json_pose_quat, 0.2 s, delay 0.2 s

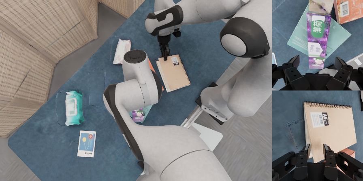R 383 -226 53, -49 29 -82, -71 41 57, 30. L 294 102 201, -24 21 -95, -66 -75 0, 80. Camera 232 166 956, 13 -13 -98, -71 -70 -1
{"right": {"position": [0.383, -0.226, 0.053], "rotation": [0.147, 0.478, -0.826, -0.261], "gripper": 0.030}, "left": {"position": [0.294, 0.102, 0.201], "rotation": [0.055, -0.923, 0.351, 0.149], "gripper": 0.080}}

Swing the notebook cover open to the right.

{"right": {"position": [0.380, -0.224, 0.057], "rotation": [0.151, 0.475, -0.826, -0.263]}, "left": {"position": [0.294, 0.103, 0.201], "rotation": [0.056, -0.923, 0.350, 0.149]}}
